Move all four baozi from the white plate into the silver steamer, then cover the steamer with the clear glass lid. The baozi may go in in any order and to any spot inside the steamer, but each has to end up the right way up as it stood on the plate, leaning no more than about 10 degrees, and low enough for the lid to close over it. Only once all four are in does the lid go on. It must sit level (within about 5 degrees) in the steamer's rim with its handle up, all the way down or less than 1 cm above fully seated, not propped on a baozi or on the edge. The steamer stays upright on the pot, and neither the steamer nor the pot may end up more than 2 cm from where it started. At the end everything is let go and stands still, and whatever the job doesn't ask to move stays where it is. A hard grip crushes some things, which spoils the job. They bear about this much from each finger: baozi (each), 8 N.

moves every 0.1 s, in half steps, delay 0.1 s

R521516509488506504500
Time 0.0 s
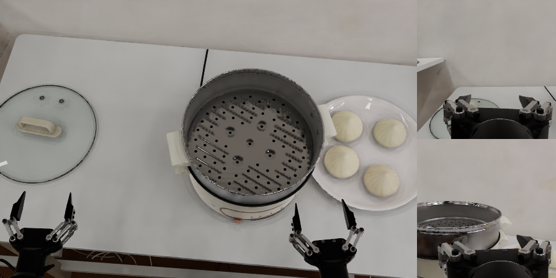C564 R552718325495515599599492506090e547692162 L418722332501517598600507498090e403687172

R543532520478512505500
R572536536469520508500e535526548
R589548544461524512500e547538572
R594542553459522510500
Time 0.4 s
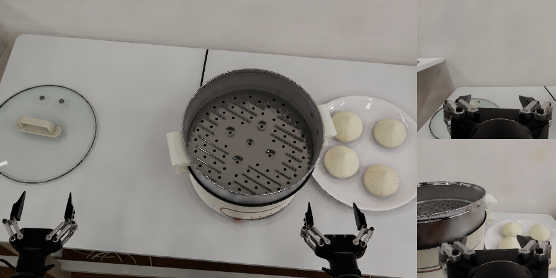C564 R563729328504536593600499496090e550696168 L418722332501517598600507498090e403687172

R599544555459524510500
R601540560461526510500
R601544560459526512500e729432635
R608558549450522505500e750386653
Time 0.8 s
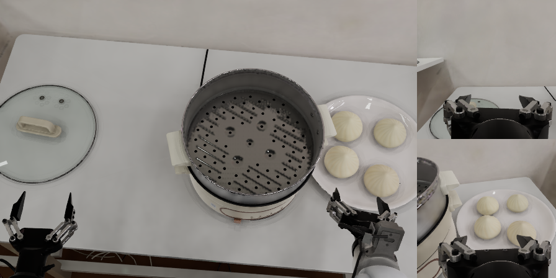C564 R579740337514562577597506478090e564701189 L418722332501517598600507498090e403687172

R627564545444524502500e708376673
R622548537451520499500e644392651
R612522535465518497500e590414621
R566494527487508496500
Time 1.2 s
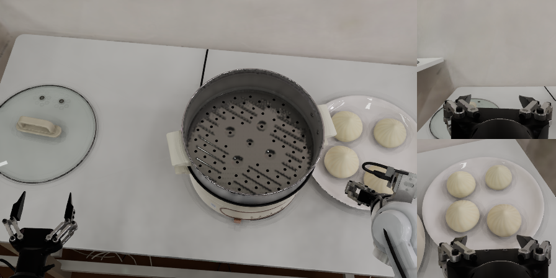C564 R595754342517584552593503463090e595686213 L418722332501517598600507498090e403687172

R522490515
R502498502
hold
hold
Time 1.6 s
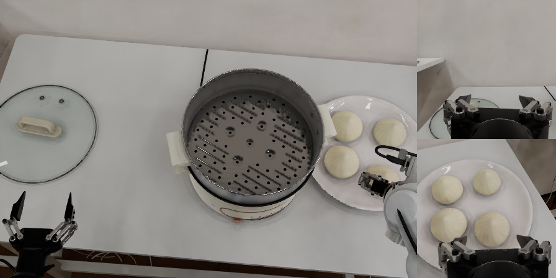C564 R600753345520585549592501462090e599681220 L418722332501517598600507498090e403687172

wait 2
R506522513
R514544524
R516556526e501496536
R512554529e504490540
R514544524
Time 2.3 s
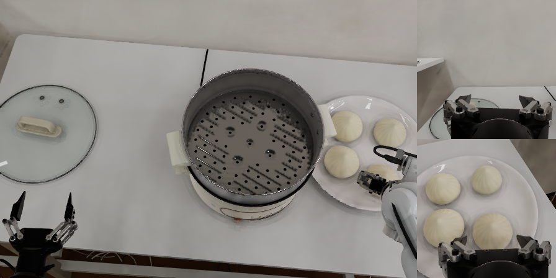C564 R602761349519585549592501462090e599681224 L418722332501517598600507498090e403687172

R513536522
R504528518e504488528
R502520512e512480525
R507506507500500498484
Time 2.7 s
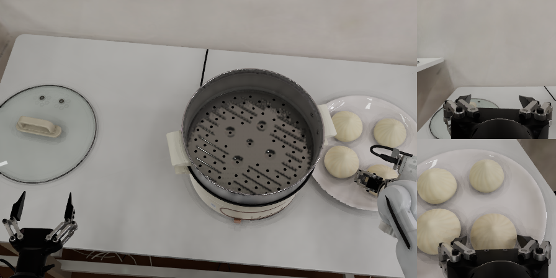C564 R603769353519585549592501461090e599680230 L418722332501517598600507498090e403687172

R507502505500500498484
R503502504500500500489
Re507490507
R500480500e517478504
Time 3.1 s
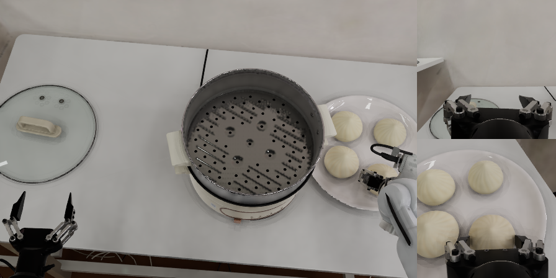C564 R604769354520585549592501461076e600678231 L418722332501517598600507498090e403687172

R500458498
R499414504
R495386507502496498500
R490364516504490497500e540432496
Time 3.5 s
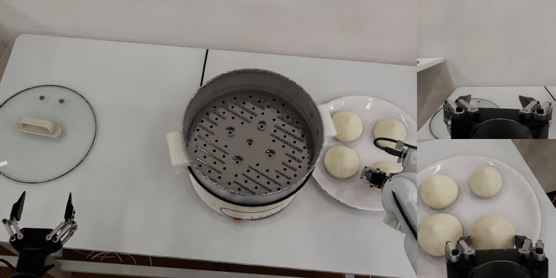C564 R603759353519586548592500462076e603673231 L418722332501517598600507498090e403687172

R486362516504488499500e541424502
R484358518502488498500
R478360519502490498500
R454368529504488497500
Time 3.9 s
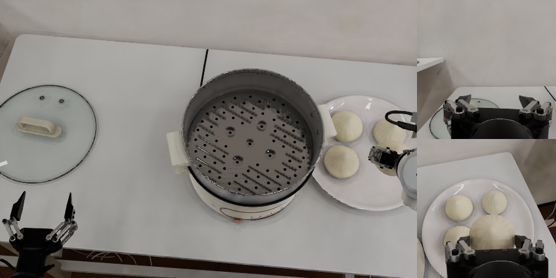C564 R599734355515586549595501468076e610661232 L418722332501517598600507498090e403687172

R444378534503488495500
R444404534504490497500
R452424531506492499500
R472460518502494500500
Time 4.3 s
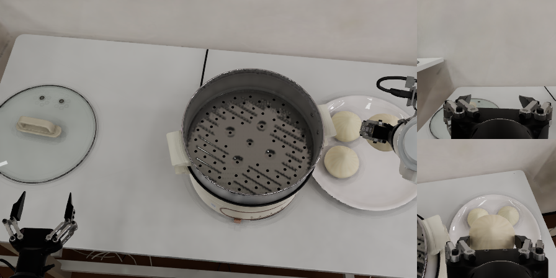C564 R588714359513585550597501475076e612650238 L418722332501517598600507498090e403687172

R487484508e501484510
R501494504
R502496502
hold
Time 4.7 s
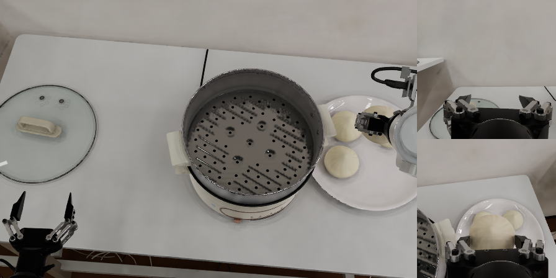C564 R586711361512585551597501477076e612647240 L418722332501517598600507498090e403687172

hold
R475498510500498500500
R448500517500496500500
R407500531502490500500
R382500539502486500500e472502571
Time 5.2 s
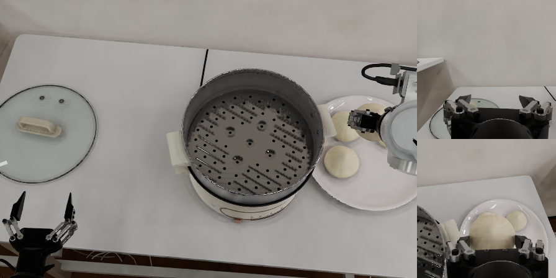C564 R580711363512585551598500478076e611648244 L418722332501517598600507498090e403687172

R367498545500486502500e465496584
R369494547500486500500
R368494551502486500500
R363502547502486502500
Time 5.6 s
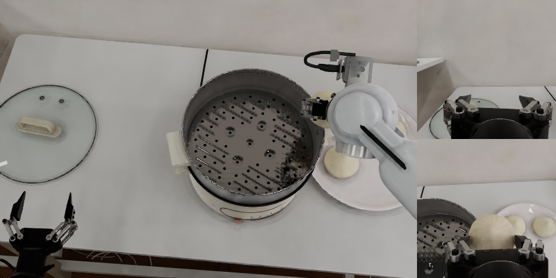C564 R557711371507585552599500486076e604650259 L418722332501517598600507498090e403687172

R369516545500486502500e443496581
R377530546500486500500e440490577
R403544542502490498500
R418556538
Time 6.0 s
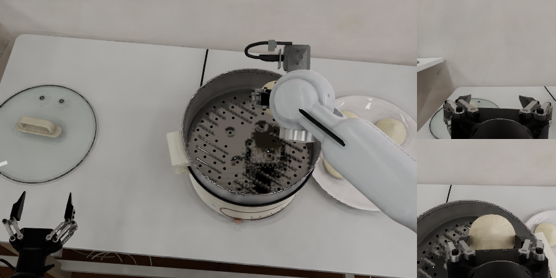C564 R534715380502585553600501495076e593651273 L418722332501517598600507498090e403687172

R443568524
R458574516e464506529
R477566509e477496521
R491552507
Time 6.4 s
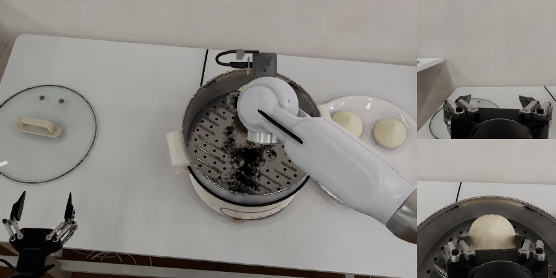C564 R524728385501585553600501496076e584654280 L418722332501517598600507498090e403687172

R497530508
R498524502
R498516500500500500514
R498510500500500500514e497482510
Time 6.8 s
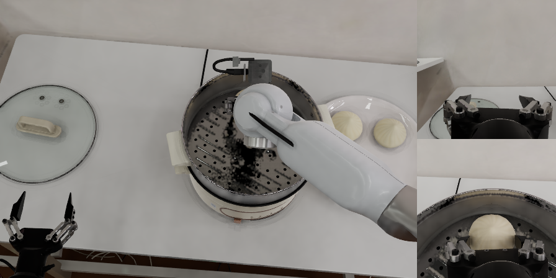C564 R523734386502585553600500496078e582654282 L418722332501517598600507498090e403687172

R496506501500500500510e499480510
hold
hold
hold
